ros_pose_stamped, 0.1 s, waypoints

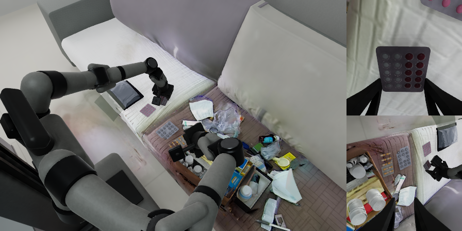R 367 -155 288, 3 60 -80, 11 79 60, 22. L 551 225 6, 8 4 -100, -51 86 0, 51. Camera 69 -431 1042, 36 43 -83, 77 -64 0
right_pose: {position: {x: 0.3671, y: -0.1553, z: 0.2877}, orientation: {x: -0.059, y: -0.946, z: -0.319, w: 0.004}}
right_gripper: {position: 0.0224}
left_pose: {position: {x: 0.5509, y: 0.2255, z: 0.0063}, orientation: {x: -0.264, y: 0.963, z: 0.010, w: 0.042}}
left_gripper: {position: 0.0510}

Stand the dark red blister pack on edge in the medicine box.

right_pose: {position: {x: 0.3671, y: -0.1553, z: 0.2877}, orientation: {x: -0.054, y: -0.947, z: -0.315, w: 0.003}}
right_gripper: {position: 0.0242}
left_pose: {position: {x: 0.5499, y: 0.2296, z: 0.0173}, orientation: {x: -0.268, y: 0.962, z: 0.015, w: 0.043}}
left_gripper: {position: 0.0468}
